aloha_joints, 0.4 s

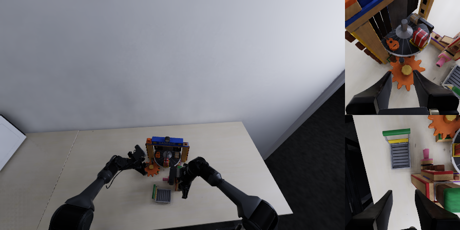R joints 38 92 -70 15 66 -49, 219 -61 175, -4 27 -96, 99 -13 -7, 36. L joints -12 93 -55 -47 34 72, 358 136 155, 41 -49 -77, -77 -64 -1, 36. Camera -40 7 971, 69 -4 -72, -3 -100 2
[-0.205, 1.625, -0.963, -0.813, 0.594, 1.265, 0.37, 0.665, 1.604, -1.217, 0.270, 1.155, -0.851, 0.36]

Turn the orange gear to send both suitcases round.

[-0.241, 1.711, -0.962, -0.935, 0.512, 1.361, 0.36, 0.365, 1.563, -1.000, 0.501, 1.177, -1.196, 0.36]
